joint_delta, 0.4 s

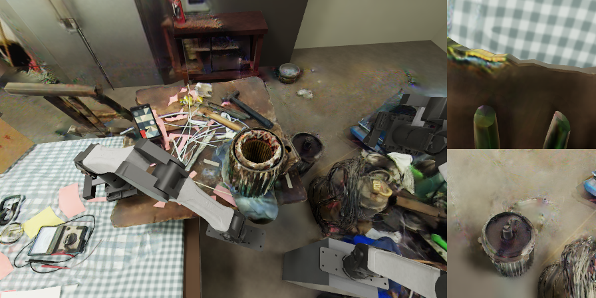R joints 1 72 71 -41 -1 1, 336 -178 216, 73 3 -68, 2 -100 -2, 74. L joints 85 129 103 -64 0 -37, 60 579 15, -1 -2 -100, 85 52 -1, 57. Camera -122 191 728, 51 15 -84, 27 -96 -1

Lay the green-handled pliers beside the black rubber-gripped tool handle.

L499503508495500499460
